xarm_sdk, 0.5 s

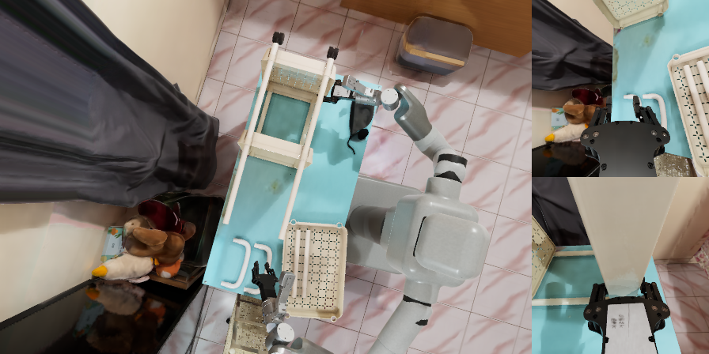R 434 -446 164, 93 -1 -37, -1 -100 0, 48. L 487 243 296, 39 -64 -67, -88 -3 -48, 35. Camera 532 -1 1648, 2 -4 -100, -96 -26 -1
right.set_servo_cartesian([434.0, -445.6, 164.4, -179.4, -68.3, -1.4])
right.set_gripper_position(580)
left.set_servo_cartesian([487.4, 243.0, 296.0, -144.3, -34.8, -110.2])
left.set_gripper_position(425)

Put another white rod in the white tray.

right.set_gripper_position(50)
left.set_servo_cartesian([592.0, 198.0, 406.8, -126.4, -33.9, -126.5])
left.set_gripper_position(512)
